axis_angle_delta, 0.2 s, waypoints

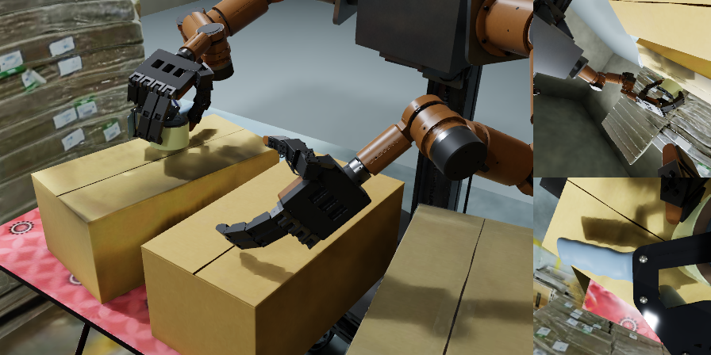R 737 -181 307, -6 -4 -100, -99 15 5, 66, tips -85 -57 161, -128 -151 143, -100 -167 144, -37 -90 42, -19 -109 36. L 785 250 389, -17 -97 18, 15 -21 -97, 151, tips -96 45 167, -185 208 112, -160 231 109, -37 91 42, -18 109 35. Base. Camera 1435 1049 946, -55 -68 -49, -78 63 0

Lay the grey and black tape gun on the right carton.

right position: -0.1 0.0 0.0; rotation: 0.66 0.74 -0.09 0.3; gripper: 6.2; thumb: 0.0 0.0 0.0; index: 0.0 0.0 0.0; middle: 0.0 0.0 0.0; ring: 0.0 0.0 0.0; little: 0.0 0.0 0.0
left position: 0.0 0.0 0.0; rotation: 0.97 -0.23 0.00 0.1; thumb: 0.0 0.0 0.0; index: 0.0 0.0 0.0; middle: 0.0 0.0 -0.1; ring: 0.0 0.0 0.0; little: 0.0 0.0 0.0
